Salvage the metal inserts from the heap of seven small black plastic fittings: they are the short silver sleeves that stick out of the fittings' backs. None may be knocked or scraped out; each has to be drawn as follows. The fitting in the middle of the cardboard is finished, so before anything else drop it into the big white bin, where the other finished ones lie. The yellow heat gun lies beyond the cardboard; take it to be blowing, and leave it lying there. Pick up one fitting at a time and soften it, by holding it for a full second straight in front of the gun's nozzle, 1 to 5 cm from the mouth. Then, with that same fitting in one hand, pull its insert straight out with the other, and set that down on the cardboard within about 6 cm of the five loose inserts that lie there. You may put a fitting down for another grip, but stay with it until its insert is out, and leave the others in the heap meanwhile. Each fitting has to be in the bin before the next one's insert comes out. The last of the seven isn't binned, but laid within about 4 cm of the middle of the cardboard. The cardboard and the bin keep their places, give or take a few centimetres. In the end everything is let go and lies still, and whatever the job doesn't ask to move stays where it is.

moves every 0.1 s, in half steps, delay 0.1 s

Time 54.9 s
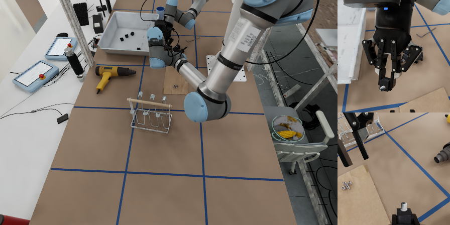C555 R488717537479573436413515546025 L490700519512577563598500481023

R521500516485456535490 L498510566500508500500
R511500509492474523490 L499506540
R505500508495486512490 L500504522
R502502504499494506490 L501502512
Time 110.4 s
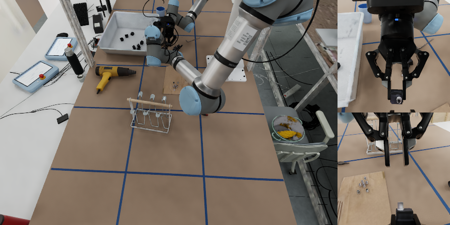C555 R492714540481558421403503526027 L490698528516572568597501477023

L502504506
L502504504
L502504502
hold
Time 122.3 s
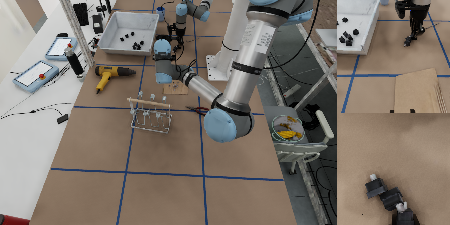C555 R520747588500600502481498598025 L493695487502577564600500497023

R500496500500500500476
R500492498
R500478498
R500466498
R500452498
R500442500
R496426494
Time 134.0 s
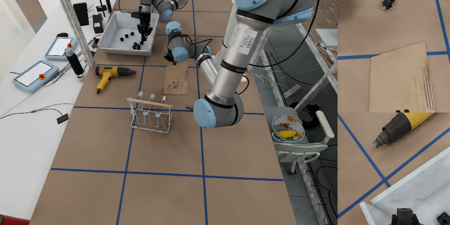C555 R450715566490593463426518565025 L510715497505597525599498490008

R318538582566564470490 L557634363453490508493
R345572569554552477490 L543638396464492507493
R394612549537534487490 L526624434478496504493
R432646532523522492490 L515614459486496503493
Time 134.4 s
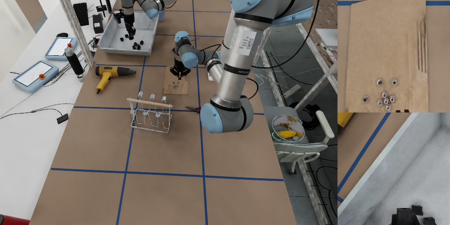C555 R427719576498600493449505586025 L518730480501600504600499495008

R463642519512512497490 L508588477494498501493
R487632507506506498490 L503570488
R496594502 L501552492
R500560498 L502540496
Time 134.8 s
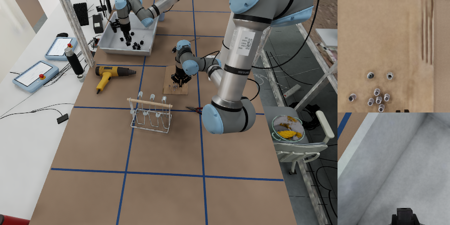C555 R421734579500600500455500589025 L519741477500600500600500496008

R502534496 L500526496
R502518496 L500516498
R502508496 L500510498
R502504496 L500506500
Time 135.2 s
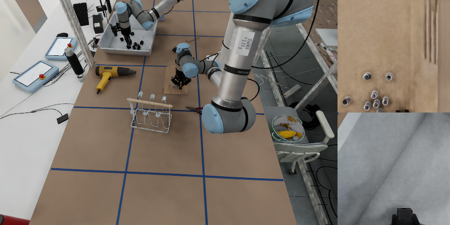C555 R421741580500600501456500590025 L519746476500600500600500496008

R502502496
hold
hold
hold
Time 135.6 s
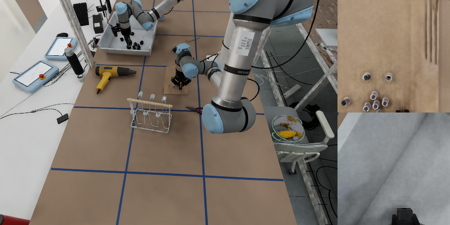C555 R421742579501600500456500590025 L519746476500600500600500496008

hold
hold
R500498500500500500514 L500498498500500500514
R500498500500500500514 L500498500500500500509
R500490502500500500514 L500492500500500500509
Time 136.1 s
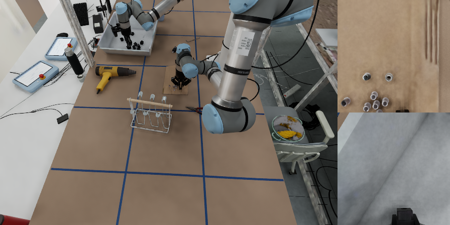C555 R421742579501600500455500590025 L519746476500600500600500496008

R500482502500500500514 L500486500500500500509
R502444502500500500509 L500466498
R502406506 L500450498
R527368508 L498434498
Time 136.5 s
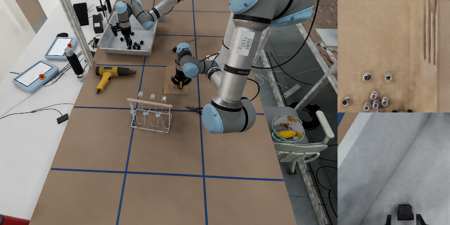C555 R421739578501600500455500589038 L519745476500600500600500496016

R555342509 L498426498
R607360511 L490406501506500499500
R651382511 L484390503512500501500
R688422512 L461374513530500499500
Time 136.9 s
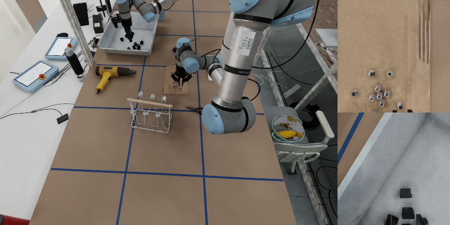C555 R425724578500600500455500589038 L519737476500600500600500496016

R714454512 L440362523546500498500
R728478511 L418354533562500499507
R734490512 L403348540574500498507
R738494512496496504500 L395348541582500497507
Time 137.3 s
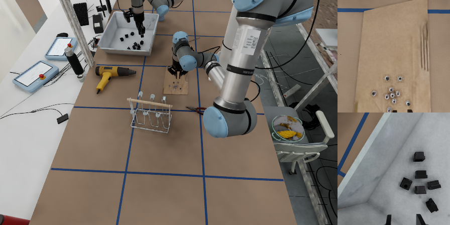C555 R451715579500600500455500589038 L513720479501598518600500496016

R738498510493492507500 L391350541586500497507
R736498510482480522500 L401370534576502498500
R736498508473470532500 L414390527568502498500
R725512505464462545500 L439422517548502500500
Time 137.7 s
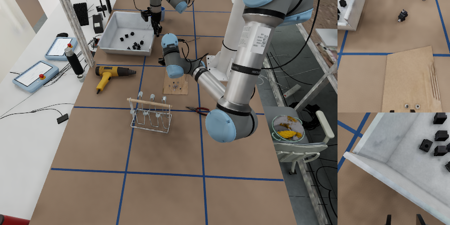C555 R479715580497600497452501588038 L500703485502587550600500497023

R717526504458456554500 L459450510532502499500
R679550501462462549500 L476472504518500500500
R643572502469468543500 L488486501510500499500
R595568502478480530500 L494492501
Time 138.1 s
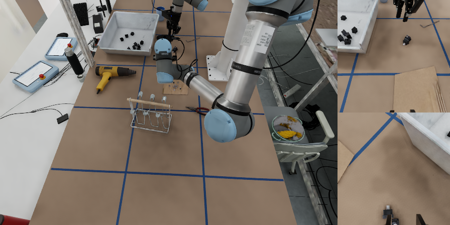C555 R505719580479596480437502578038 L494696487502577563600500496023

R556562501488488519500 L496496498
R530544503493494511500
R514530503496496504500
R506518503
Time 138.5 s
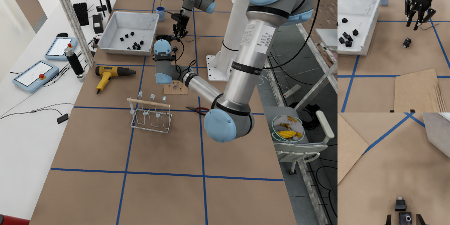C555 R514726580471591472432501573038 L494695487502576565600500496023

R502510504
R500506504
R500504504
R500504502
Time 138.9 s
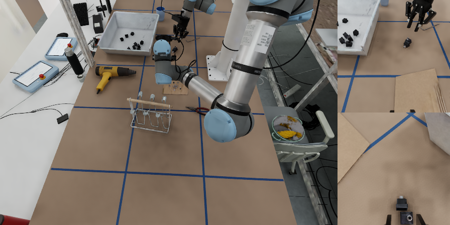C555 R514727580471591471431501573038 L493695487502576565600500496023

hold
hold
hold
hold
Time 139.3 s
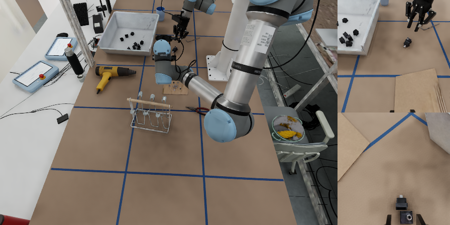C555 R514728581471591471431501573038 L493695487502576565600500497023

hold
R498504498
R498510496
R491530491
R485550483500502502500
R478568478
R476580474
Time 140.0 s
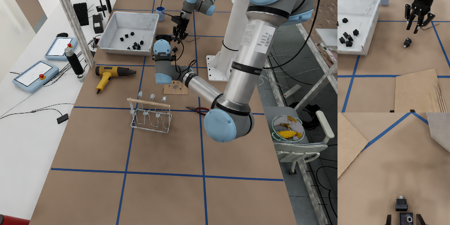C555 R513731580471591471431501573038 L493695487502576565600500496023

R476574476
R478566478
R482552481
R487540485
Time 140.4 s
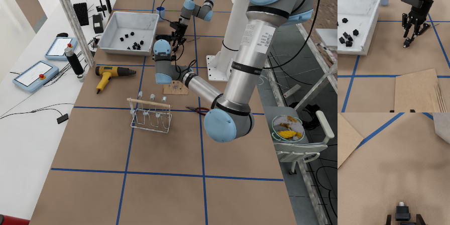C555 R511740577470591472432500573038 L493695487502576565600500496023

R491528489
R495518492
R498510496500500500462
R500506496500500500462
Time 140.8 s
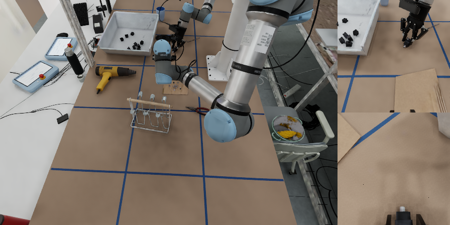C555 R509744576470591472432500573038 L493695487502576565600500496023

R500502498500500500462
hold
R500500498500500500476
R500500500500500500476
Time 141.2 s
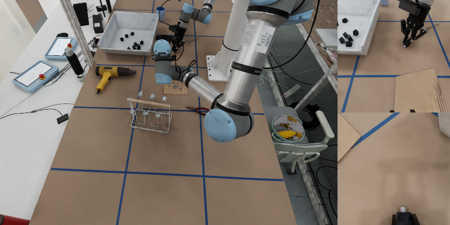C555 R509744575470591472432500573024 L493695487502576565600500496023

R500500500500500500476
R502496502
R502492502
R504478504
R504466504
R504456504
R502448504
R496436498500502500490
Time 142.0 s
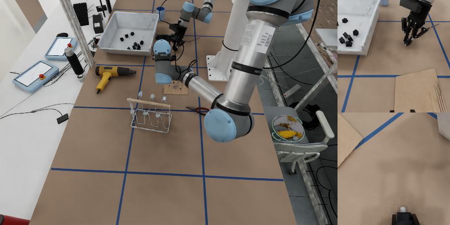C555 R510741576470591472432500573024 L493695487502576565600500496023

R491426491500504498490
R470432456498518494490
R451442424495532490490
R425458376491550487490
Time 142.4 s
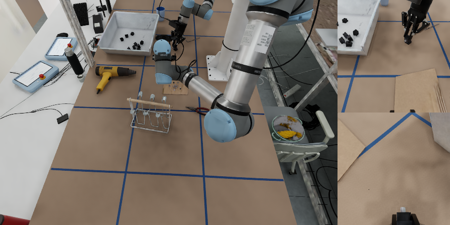C555 R509734574470591472434501575024 L493695487502576565600500496023

R404474341489564483490
R387486321486574481490
R374490310486580479490
R360492311484580479490
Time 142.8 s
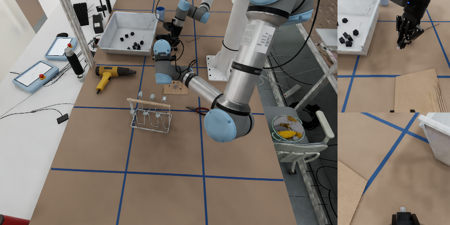C555 R499731557470592476454508588024 L493695487502576565600500496023

R350492314484580481490
R339498323487568485490
R329504330489558489490
R324518340493540493490
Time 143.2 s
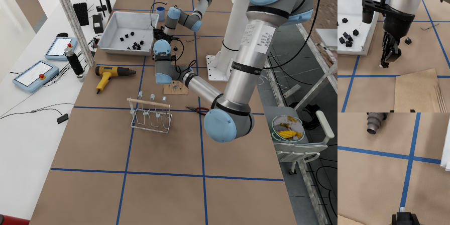C555 R481731534470593480485517597024 L493695487502576565600500496023

R323530348496526494490
R341538375498514496490
R359542398498506498490
R392536433
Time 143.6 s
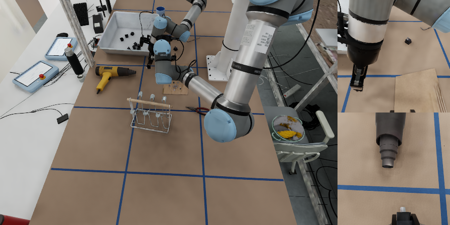C555 R461735516470594482499519598024 L493695487502576565600500496023

R418528459
R446518478
R467508491
R480502496
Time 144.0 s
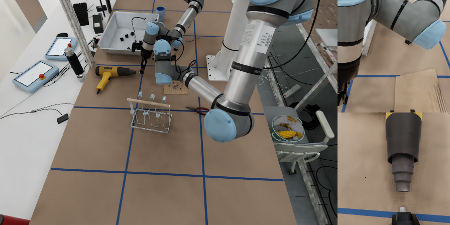C555 R451739509471594481500519598024 L493695487502576565600500496023

R488498499
R492496499
R494496501
R496496500
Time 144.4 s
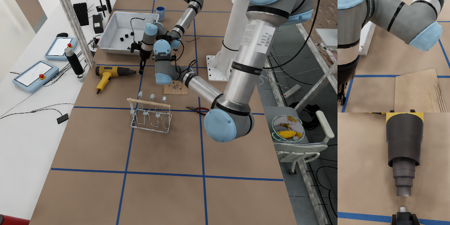C555 R449740509471594481499519598024 L493695487502576565600500496023

R496498500
hold
hold
hold
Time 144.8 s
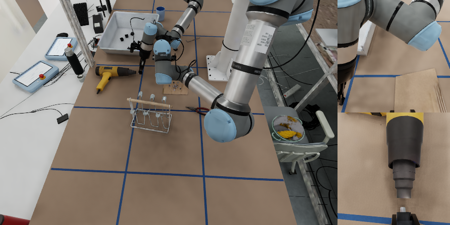C555 R449739509470594481499520598024 L493695487502576565600500496023

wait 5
R506492503
R513486507
R536448525498496500490
R558418545498494502490
R586374567489474507490
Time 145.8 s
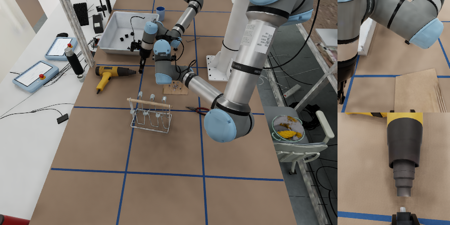C555 R450737510470594481499520598024 L493695487502576565600500496023

R607340583479456512490 L500500502
R622318594468436523490 L499498514500502500500
R631304601461420531490 L496494526502504500500
R637320603453410542490 L493488557504508500500
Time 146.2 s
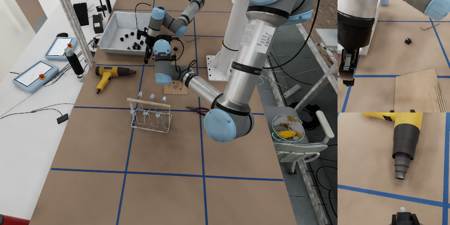C555 R459723517470591472487525596024 L493695487502576565600500496023

R641340604450406552490 L491482583508514499500
R639382605449408561490 L489478609510516499500
R639420603448412569490 L489474627512520497500
R620450588448420577490 L488470638514520499500
